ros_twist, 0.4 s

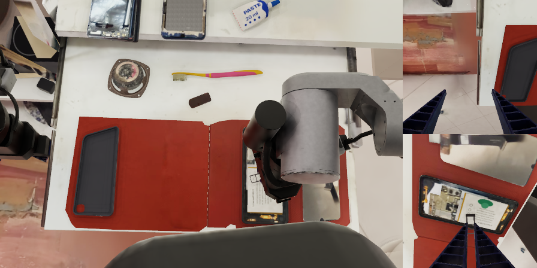R 268 -131 47, 0 0 -100, -99 -16 0, 12. L 339 282 77, 0 0 -100, -14 -99 0, 78. Camera 140 -8 833, 26 -3 -96, -11 -99 0

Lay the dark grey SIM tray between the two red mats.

right_twist: {linear: {x: 0.009, y: 0.023, z: -0.002}, angular: {x: 0.01, y: 0.01, z: 0.68}}
right_gripper: {position: 0.000}
left_twist: {linear: {x: 0.000, y: 0.000, z: 0.000}, angular: {x: 0.00, y: 0.00, z: 0.00}}
left_gripper: {position: 0.079}
